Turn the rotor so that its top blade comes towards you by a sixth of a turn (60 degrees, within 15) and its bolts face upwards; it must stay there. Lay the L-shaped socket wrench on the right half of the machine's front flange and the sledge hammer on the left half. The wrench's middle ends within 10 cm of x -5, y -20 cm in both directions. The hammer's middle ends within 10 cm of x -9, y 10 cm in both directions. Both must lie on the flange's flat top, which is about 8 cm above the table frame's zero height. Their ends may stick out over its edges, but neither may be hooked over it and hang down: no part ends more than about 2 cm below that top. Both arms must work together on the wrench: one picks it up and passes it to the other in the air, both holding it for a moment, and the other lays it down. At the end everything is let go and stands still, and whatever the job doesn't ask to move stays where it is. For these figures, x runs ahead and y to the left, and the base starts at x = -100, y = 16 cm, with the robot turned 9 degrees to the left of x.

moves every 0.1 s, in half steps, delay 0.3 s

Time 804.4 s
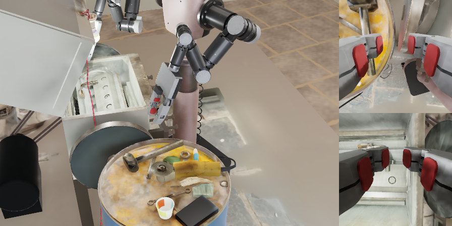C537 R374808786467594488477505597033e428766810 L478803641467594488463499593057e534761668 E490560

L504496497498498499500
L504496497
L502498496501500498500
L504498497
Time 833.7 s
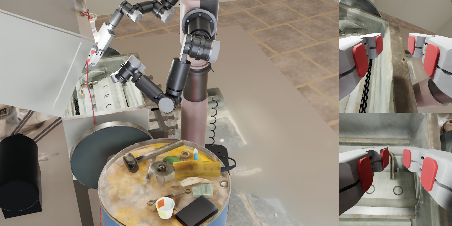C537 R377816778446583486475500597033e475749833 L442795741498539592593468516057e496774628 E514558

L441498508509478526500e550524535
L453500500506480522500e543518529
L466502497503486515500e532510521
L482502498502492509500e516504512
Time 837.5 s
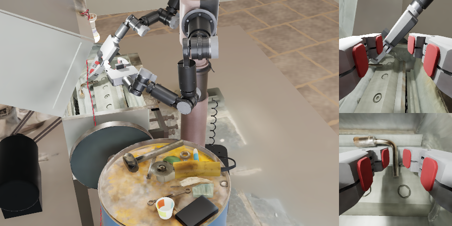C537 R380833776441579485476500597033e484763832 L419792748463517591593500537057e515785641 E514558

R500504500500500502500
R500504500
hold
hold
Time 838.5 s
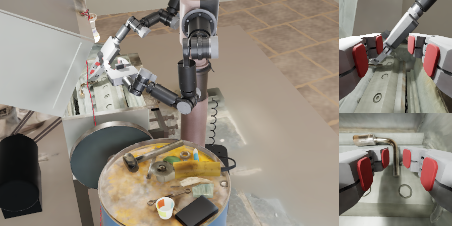C537 R380834776440579485476500597033e485764832 L419792748463517591593500537057e515785641 E514558

R500506498
R498504500502500500500
R500504500
R500504498502500502500
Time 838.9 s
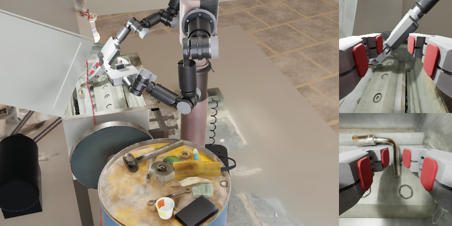C537 R380835776439578486476500597033e486765832 L419792748463517591593500537057e515785641 E514558

R500504500
R500506500
R498504498
R500504500500502502500e509504488
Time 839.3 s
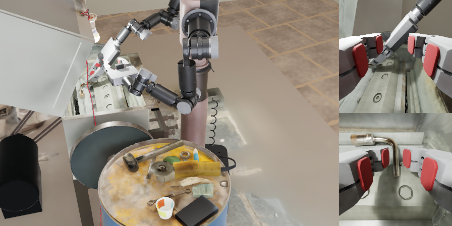C537 R380836776438578487477498597033e486765832 L419792748463517591593500537057e515785641 E514558

Re510504490
R503504496
R500504498
R500504500502500500500
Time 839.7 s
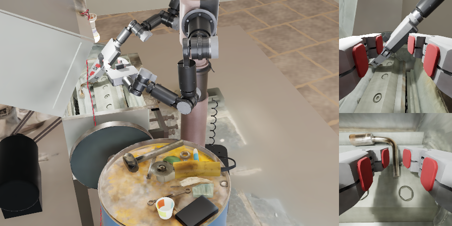C537 R380837776438577487477498597033e487766831 L419792748463517591593500537057e515785641 E514558

R500504500
R498504498502502502500
R498504498
R500506498
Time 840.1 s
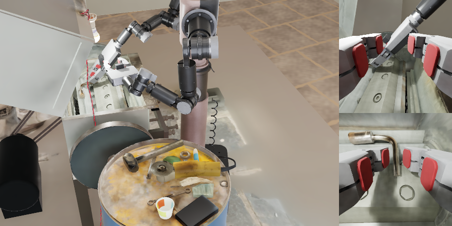C537 R380838776438577488478497597033e488766830 L419792748463517591593500537057e515785641 E514558

R500504498
R500504498
R500504498
R500504500502502502500
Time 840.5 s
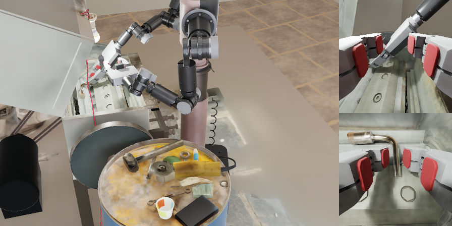C537 R380839776437576489479497598033e488766830 L419792748463517591593500537057e515785641 E514558

R500504500
R500504498
hold
R498502500
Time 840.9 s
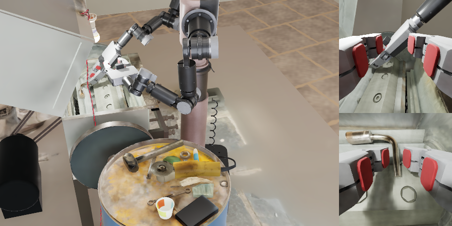C537 R379839776436576490480496598033e488766829 L419792748463517591593500537057e515785641 E514558

R496504499
R496504499
hold
R498502500
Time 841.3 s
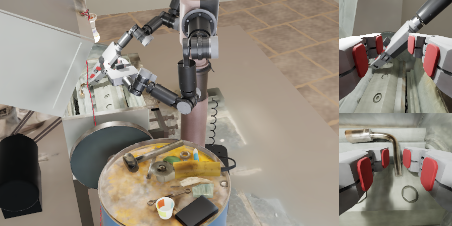C537 R380841775436576490479496598033e489766829 L419792748463517591593500537057e515785641 E514558

R496504499
R496504499
hold
R498502500
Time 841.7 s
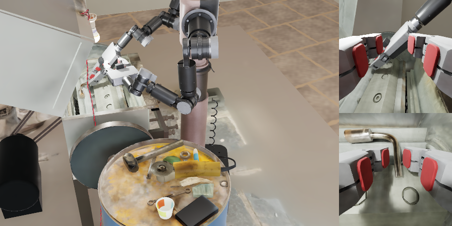C537 R379841775436576490479496598033e488765828 L419792748463517591593500537057e515785641 E514558

R498502500
R496502497
R496504499
R498502500
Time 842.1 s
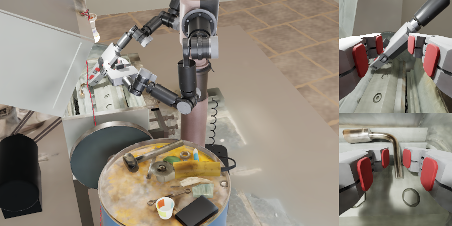C537 R378842775436576490479496598033e488765828 L419792748463517591593500537057e515785641 E514558

R498502500
R496504499
R496504499
hold
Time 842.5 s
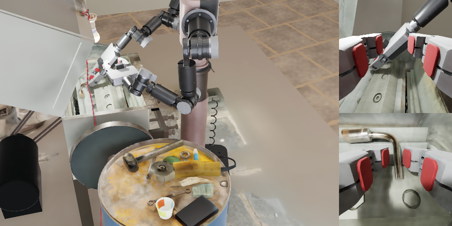C537 R378843775436576490479496598033e487764828 L419792748463517591593500537057e515785641 E514558

R498502500
R498502498
R498502500
R496502499
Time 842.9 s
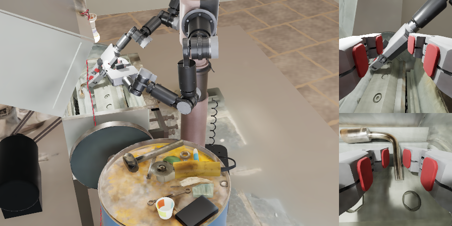C537 R377844775436576490479496598033e487764828 L419792748463517591593500537057e515785641 E514558

R496504499
R496504499
R498502500
R498502500
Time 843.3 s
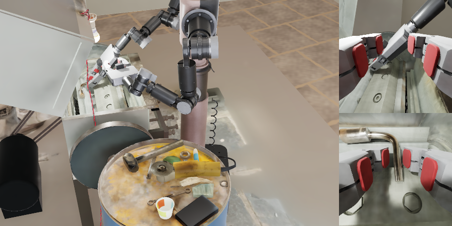C537 R377844775436576490479496598033e487763827 L419792748463517591593500537057e515785641 E514558

R496504499
R496502499
R498502500
R498502498
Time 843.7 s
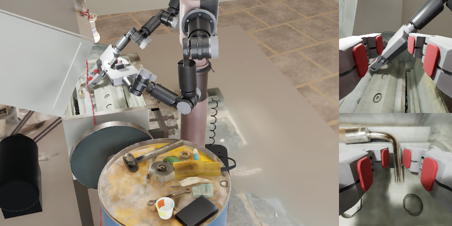C537 R376845775436576490479496598033e486763827 L419792748463517591593500537057e515785641 E514558

R498502498
R496502499
R496504499
R496502499
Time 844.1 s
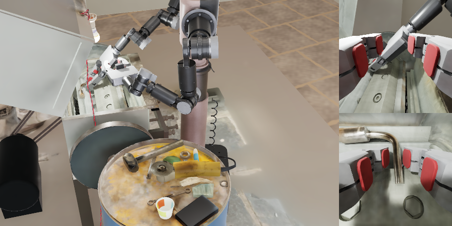C537 R375846775436576490479496598033e486762826 L419792748463517591593500537057e515785641 E514558

R498502500
R498502500
R496504499
R496504499
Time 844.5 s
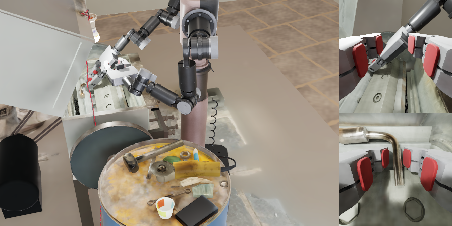C537 R375846775436576490479496598033e485761826 L419792748463517591593500537057e515785641 E514558

hold
R498502500
hold
hold
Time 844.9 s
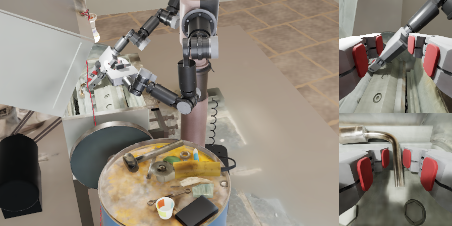C537 R374847774436576490479496598033e485760825 L419792748463517591593500537057e515785641 E514558

hold
hold
R498500500
R498502500
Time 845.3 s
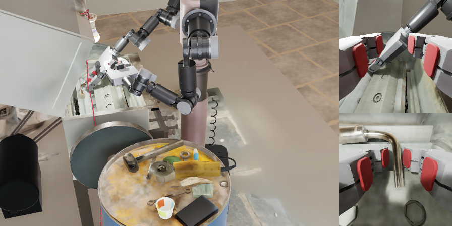C537 R374848774436576490479496598033e485760825 L419792748463517591593500537057e515785641 E514558

R496502499500498500500
R496502499
hold
R498502502500498502500
R496502499
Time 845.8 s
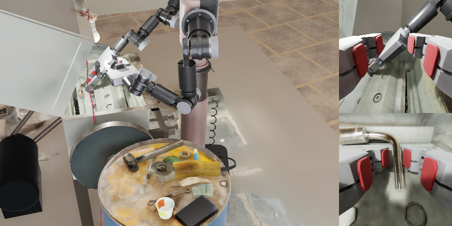C537 R373848774436576489479496598033e484759825 L419792748463517591593500537057e515785641 E514558

R498504500
R498504502
hold
R498502500500498500500
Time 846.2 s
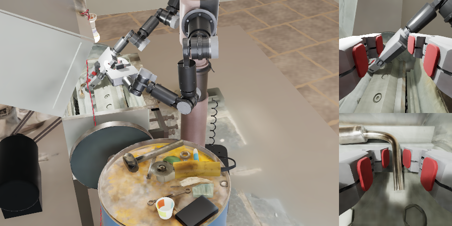C537 R373848774435575489478496597033e484760826 L419792748463517591593500537057e515785641 E514558

R496502499
R496502501
R496502501500498500500
hold
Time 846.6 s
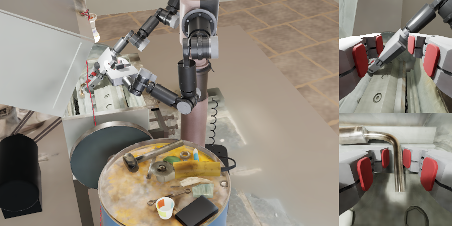C537 R372849774435575488477496597033e484759825 L419792748463517591593500537057e515785641 E514558

hold
hold
hold
hold
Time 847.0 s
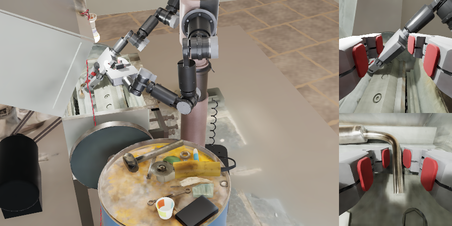C537 R372849774435575487476496597032e484759825 L419792748463517592593500537057e515785641 E514558

R500498500500500500491
R500498500500500500491
R500500500500500500494
R500502500500500500495
hold
R498500500500500500495
R498500500500500500495
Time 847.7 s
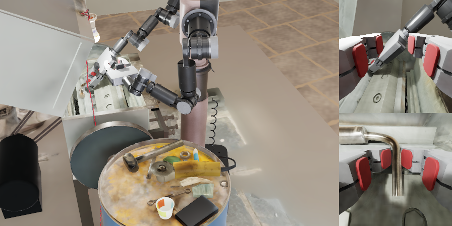C537 R372849774435575487476496597018e484759825 L419792748463517592593500537057e515785641 E514558

R498500500500500500506
hold
hold
hold
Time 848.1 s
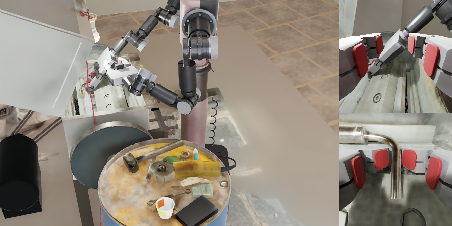C537 R371850775436575488476496597012e483758825 L419792748463517592593500537057e515785641 E514558

hold
R500500498
R501500494
R501498494
R501498496
R501500494
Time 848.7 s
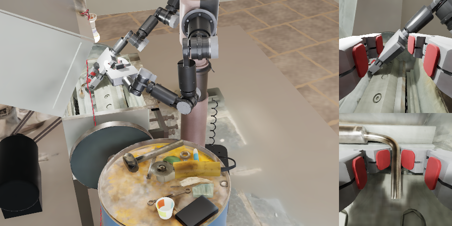C537 R371850774435575488476496597011e483758825 L419792748463517592593500537057e515785641 E514558

R501500494
R501500496
R501500496
R501498494
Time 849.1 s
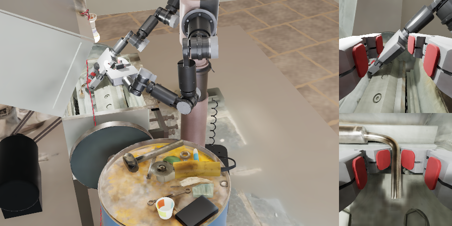C537 R372850774436575488476496597011e483758824 L419792748463517592593500537057e515785641 E514558

R501498494
R501500494500498500500
R501500496
R501500496
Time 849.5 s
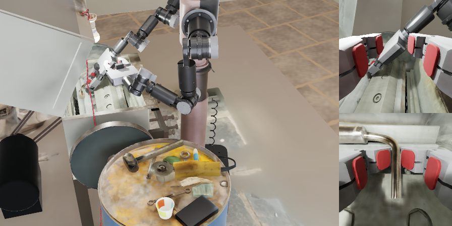C537 R372850773436575488476496597011e483757824 L419792748463517592593500537057e515785641 E514558

R501500496
R501498494
R501498494
R501500494
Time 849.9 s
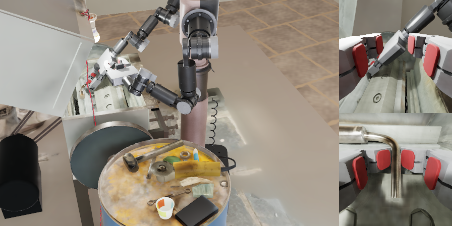C537 R372850772436575487476496597011e483757823 L419792748463517592593500537057e515785641 E514558

R501500496
R499498496500498500500
R499498494
R501500496
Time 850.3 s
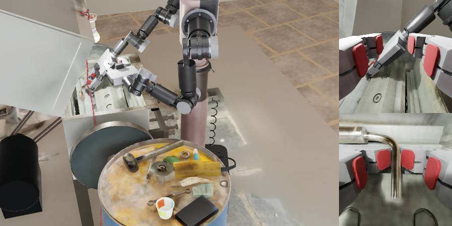C537 R372850771436575487476496597012e483756822 L419792748463517592593500537057e515785641 E514558

R501500496
R501500494
R501498494
R501498496500498500500
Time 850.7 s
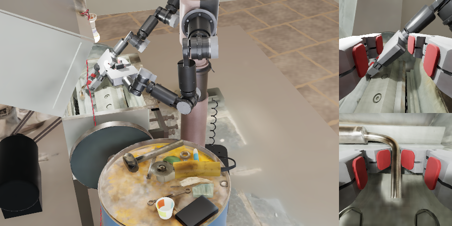C537 R373850770436575487475496597012e483756822 L419792748463517592593500537057e515785641 E514558

R501500496
R501500494
R501498494
hold
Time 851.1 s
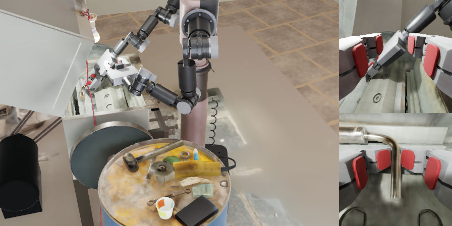C537 R373850769436575486475496597012e483756821 L419792748463517592593500537057e515785641 E514558

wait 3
R502498500500498500511
R504496501500498500511
R504496501500500500513
R504496501500500500516
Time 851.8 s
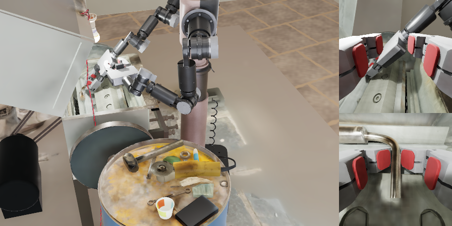C537 R373849768436575486474496597015e483756821 L419792748463517592593500537057e515785641 E514558

R504498501
R504502499498500498500
hold
hold
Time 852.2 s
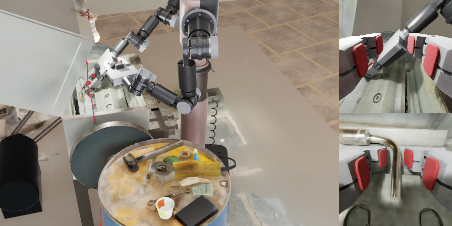C537 R373848768436575486474496596033e484757822 L419792748463517592593500537057e515785641 E514558

R502500500
R504502501498502498500
R504502499
R504502501
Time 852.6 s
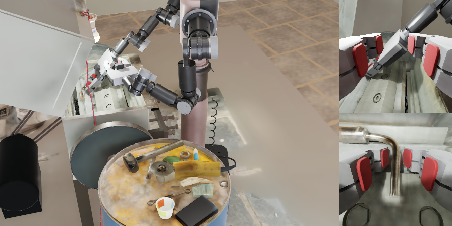C537 R374849768436576485474497596032e484757822 L419792748463517592593500537057e515785641 E514558

R504502501
R504502501498500498500
hold
hold
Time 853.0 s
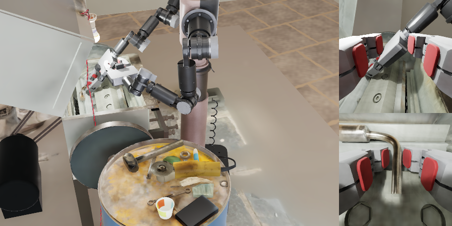C537 R375850768437576485475498597032e484757822 L419792748463517592593500537057e515785641 E514558

hold
hold
hold
hold
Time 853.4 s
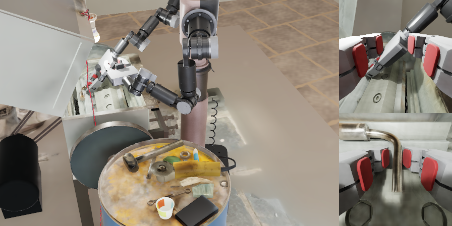C537 R375850768438577485475499597032e484758823 L419792748463517592593500537057e515785641 E514558

hold
R498502502500500500492
R498502502500500500492
R498500502
R498502502
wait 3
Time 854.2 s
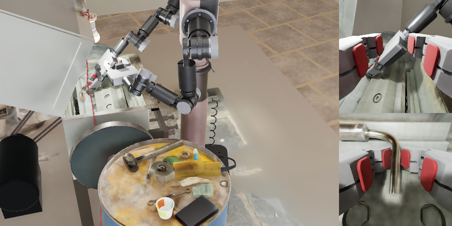C537 R375850768438577485475498597022e484757823 L419792748463517592593500537057e515785641 E514558

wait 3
R498500500500500500495
R498502500500500500495
R498502500500500500506
hold
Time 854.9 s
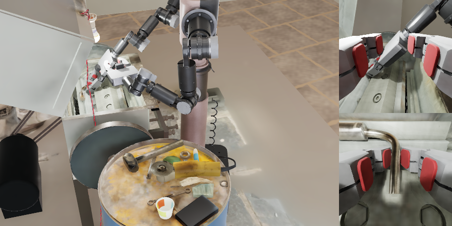C537 R375851769438577485475499597020e484757823 L419792748463517592593500537057e515785641 E514558

hold
hold
hold
hold
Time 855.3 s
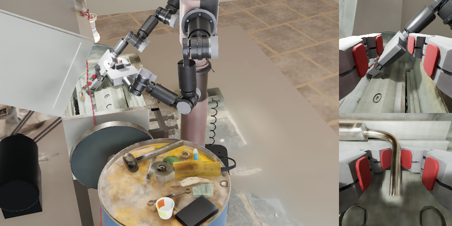C537 R374851769438577485475499597017e483757822 L419792748463517592593500537057e515785641 E514558

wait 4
R500502500
hold
R500502500
hold
hold
hold
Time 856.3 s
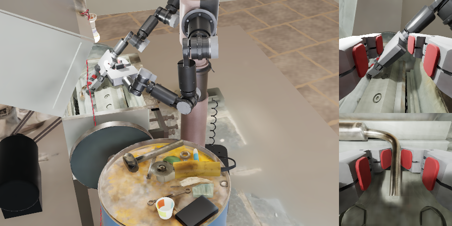C537 R374851769438577485475498597017e483756822 L419792748463517592593500537057e515785641 E514558

hold
R500502498
hold
R500500500
R500502500
hold
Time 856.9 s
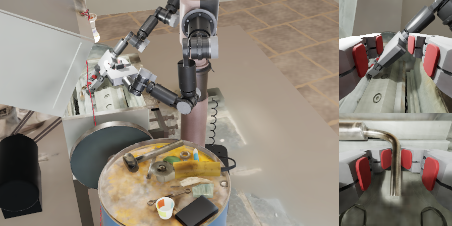C537 R374851769438577485475499597016e483756822 L419792748463517592593500537057e515785641 E514558

hold
hold
hold
R500498498500500500506
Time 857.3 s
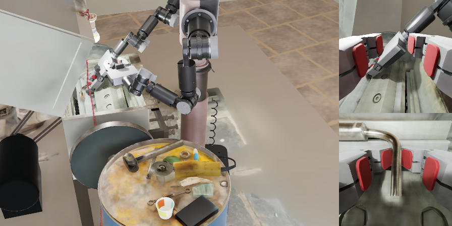C537 R374852769437577485475499597016e483756822 L419792748463517592593500537057e515785641 E514558

R500496498500500500506
hold
hold
hold
hold
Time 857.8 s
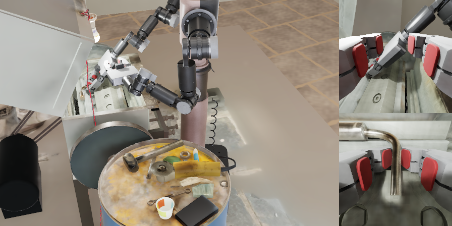C537 R374851769437577485475499597020e483756822 L419792748463517592593500537057e515785641 E514558

R500500500500500500493
R498500500500500500493
R498500498500500500506
hold
hold
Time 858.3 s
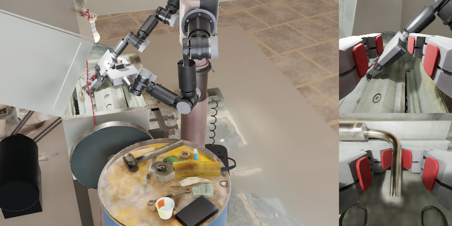C537 R374851769437577485476499597015e483756822 L419792748463517592593500537057e515785641 E514558

hold
hold
hold
hold
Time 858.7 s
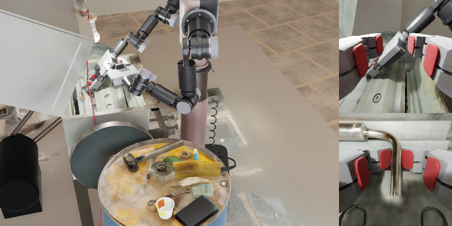C537 R374851769437577485476499597014e483756822 L419792748463517592593500537057e515785641 E514558

R500494500
R500490502502500500500
R500488502
R500488502502498500500
R498488502
R497488504502500500500
R500488502
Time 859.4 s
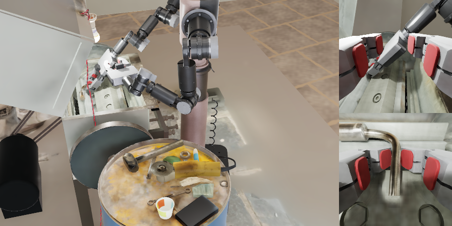C537 R374850769438577486475498597014e483756822 L419792748463517592593500537057e515785641 E514558

R500488500502500500500
R498492500
hold
hold
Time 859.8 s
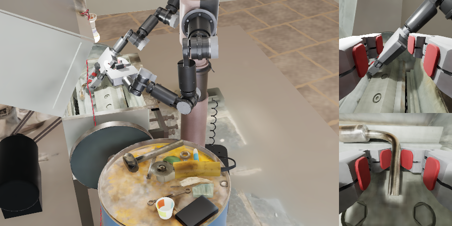C537 R374848770438577487475496597014e484757823 L419792748463517592593500537057e515785641 E514558

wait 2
R500494502502500500500
R499488506
R499486506504500501500
R499484506
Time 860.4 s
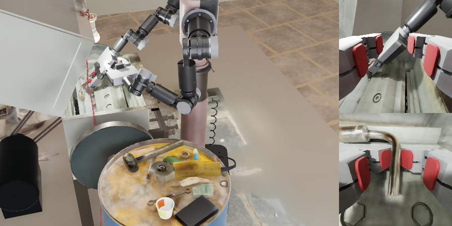C537 R374847771438577488475495597014e483757823 L419792748463517592593500537057e515785641 E514558

R499484504504500503500
R499486506
R499488506504500501500
R499486506
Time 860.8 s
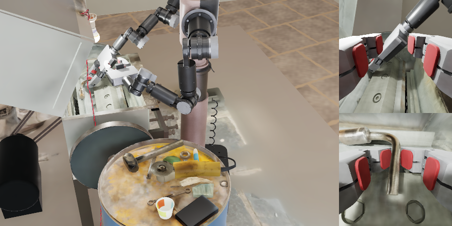C537 R374844772437577490475492597014e483757823 L419792748463517591593500537057e515785641 E514558

R499484504504500501500
R497484505
R497490504
hold
